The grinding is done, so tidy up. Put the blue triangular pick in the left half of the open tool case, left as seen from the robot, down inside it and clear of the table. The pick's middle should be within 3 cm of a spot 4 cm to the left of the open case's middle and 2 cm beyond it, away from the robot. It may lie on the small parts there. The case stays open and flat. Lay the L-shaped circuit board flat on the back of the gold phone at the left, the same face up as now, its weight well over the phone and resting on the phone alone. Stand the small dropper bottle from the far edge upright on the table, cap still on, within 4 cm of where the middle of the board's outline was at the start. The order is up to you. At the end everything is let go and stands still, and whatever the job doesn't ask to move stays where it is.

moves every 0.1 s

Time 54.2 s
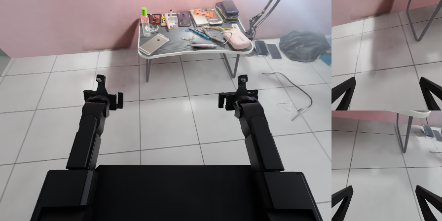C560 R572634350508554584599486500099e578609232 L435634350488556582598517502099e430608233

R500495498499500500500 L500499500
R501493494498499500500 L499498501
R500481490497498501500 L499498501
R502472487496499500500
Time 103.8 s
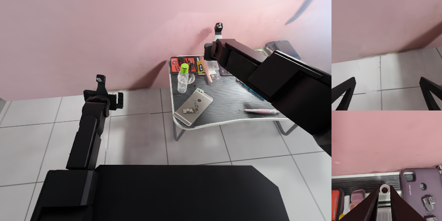C560 R551621397499574567600500501016e584562300 L434632347487556582598517504099e432606230

R498499501500500500495
R499499501500500500495
R499499500500500500495
R501500500500500500495
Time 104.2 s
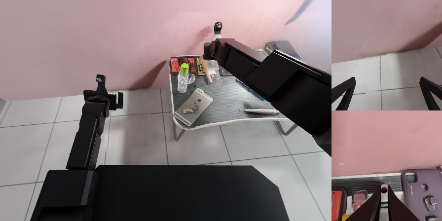C560 R550620398499574567600500502009e584562300 L434632347487556582598517504099e432606230

R501500500500500500495
R502500500500500500495
R502500500500500500495
R502499500500500500509
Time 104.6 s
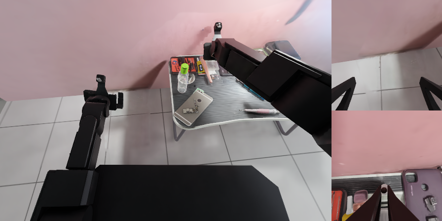C560 R550620398499574567600501502009e584562300 L434632347487556582598517504099e432606230

R502497500
R502493500
R501489500
R500484499
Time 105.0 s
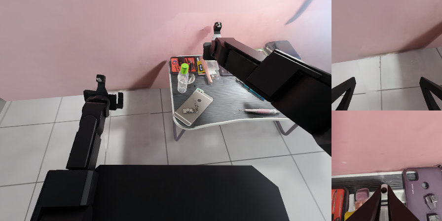C560 R549619397498575566600501501009e584562300 L434632347487556582598517504099e432606230

R502480497
R504479494
R502478491
R500482492
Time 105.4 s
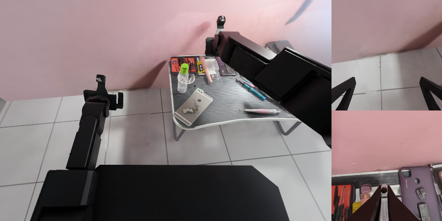C560 R550612395499575566600502500009e589561299 L434632347487556582598517504099e432606230

R499488493
R501496495
R503499496
R505502497
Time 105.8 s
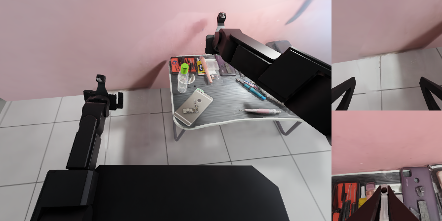C560 R549609394497574567600502501009e590560299 L434632347487556582598517504099e432606230

R505502497
R504502498
R504501498
R503501498
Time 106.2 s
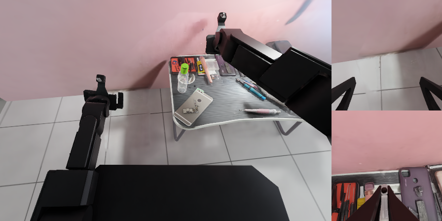C560 R550609394498574567600501502009e591560299 L434632347487556582598517504099e432606230

R502501499
R501502499
R500502499
R500502499
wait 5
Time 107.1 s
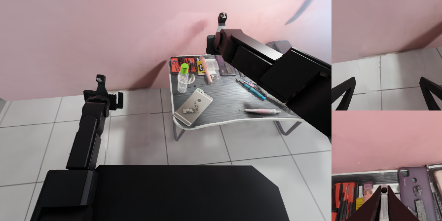C560 R550609394498574567600501502009e592560298 L434632347487556582598517504099e432606230

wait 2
R503500495
R505499490
R509498478
R511496470
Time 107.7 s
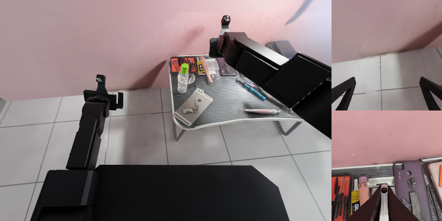C560 R554610388500575567600500500009e596562295 L434632347487556582598517504099e432606230

R510495465
R509494465
R507492467
R508493467501496501500
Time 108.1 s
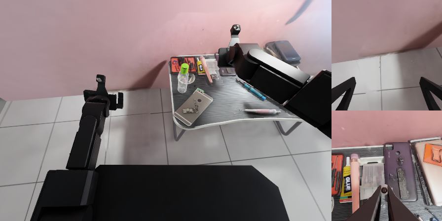C560 R560610374499575566600500501009e608564286 L434632347487556582598517504099e432606230

R509495466501493501500
R512496465501493501500e529503468
R507496479501496501500e517504479
R505497479501494502500
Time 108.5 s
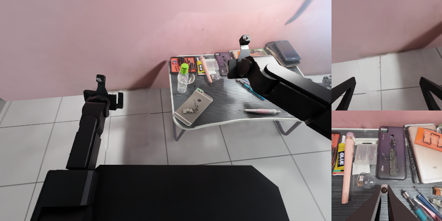C560 R565611363495575566600499509009e618565275 L434632347487556582598517504099e432606230

R506497475501490502500
R514499470501491501500
R515502473500492500500
R507499476501491502500
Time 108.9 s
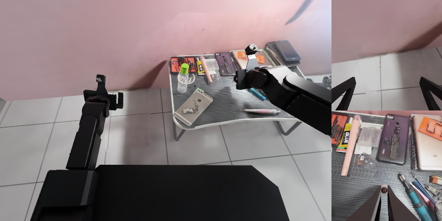C560 R569613352485575565597499523009e626562267 L434632347487556582598517504099e432606230

R504496486501495502500
R506502489500498501500
R501504492501498501500
R502505492
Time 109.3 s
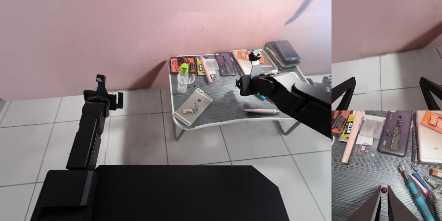C560 R571615348483574565596499526009e629561262 L434632347487556582598517504099e432606230

R502506495
R499505498
R500507498
R501508498
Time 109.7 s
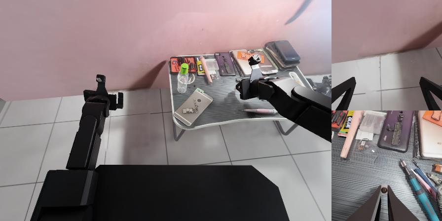C560 R571617346482574565596500527009e630562261 L434632347487556582598517504099e432606230

R500505500
R502507500
R501508501
R501510501
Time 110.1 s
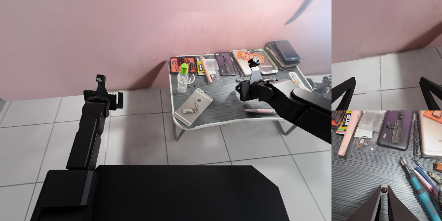C560 R571619346482574565596500527009e630562261 L434632347487556582598517504099e432606230

R500507501
R500504501
R498502501
R498501501
R498501501
R498501501
R498501501
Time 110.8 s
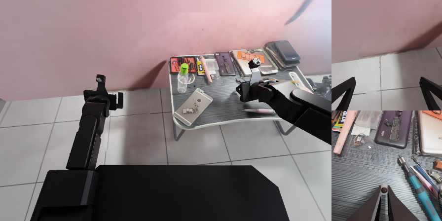C560 R572620346482574565596500527009e629562260 L434632347487556582598517504099e432606230

R497501501
R497500501
hold
hold
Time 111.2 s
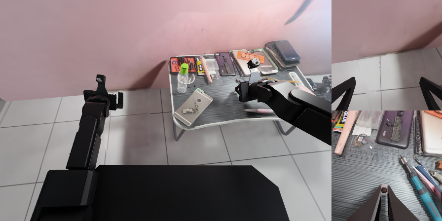C560 R571620346482574565596500527009e629563261 L434632347487556582598517504099e432606230

hold
R500499500500499500526
R500499500500499500526
R501499501500500500516
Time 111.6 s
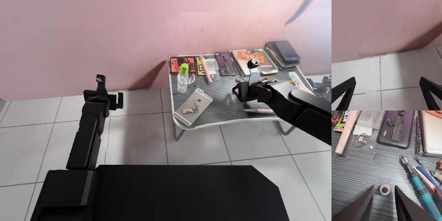C560 R571621346481574565596500527032e629563261 L434632347487556582598517504099e432606230

R502499501
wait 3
R502494497
R503490493
R503479486
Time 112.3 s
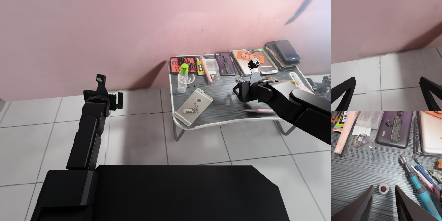C560 R572619345482574565596500527033e630561260 L434632347487556582598517504099e432606230

R504470478
R503462477
R501459479
R498466484
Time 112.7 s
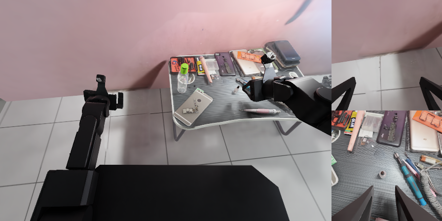C560 R575607338483574565596499526033e635555255 L434632347487556582598517504099e432606230

R498474488
R497486493
R498492496
R499496498
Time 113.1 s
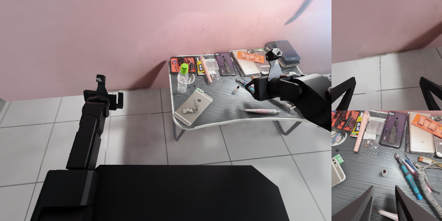C560 R574604336482574565596500527033e637553254 L434632347487556582598517504099e432606230

R499496498
R499496498
R499496498
R500496498
R501498498
hold
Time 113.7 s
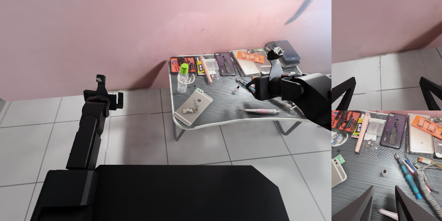C560 R574603336481574565596500528033e637552254 L434632347487556582598517504099e432606230

hold
hold
hold
hold
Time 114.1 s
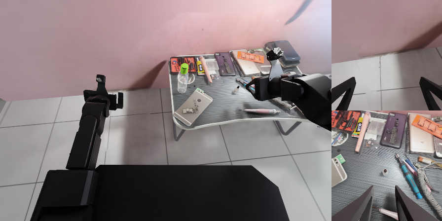C560 R574603336481574565596500528033e637552254 L434632347487556582598517504099e432606230

hold
hold
hold
hold
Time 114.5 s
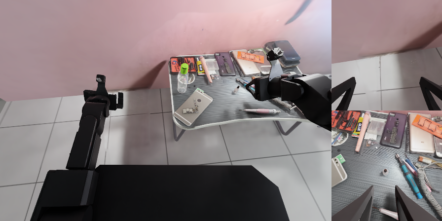C560 R574603336481574565596500528033e637552254 L434632347487556582598517504099e432606230

hold
hold
hold
hold
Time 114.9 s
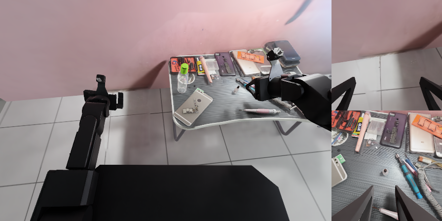C560 R574603336481574565596500528033e637552254 L434632347487556582598517504099e432606230

done
